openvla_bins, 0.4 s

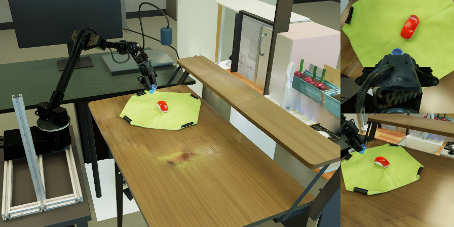R -74 -106 1374, 39 91 15, -64 38 -66, 20. Camera 637, -1 -87 -49

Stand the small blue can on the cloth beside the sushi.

136 133 132 93 149 90 0
